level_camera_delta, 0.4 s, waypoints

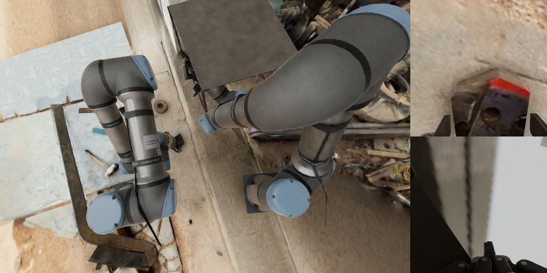R -69 542 470, -72 -50 48, -57 4 -82, 0. L -147 1036 219, 19 97 15, -62 0 78, 87. Camera 1054, 4 97 25, 100 -4 0

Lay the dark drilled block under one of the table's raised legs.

R540445516497501514501
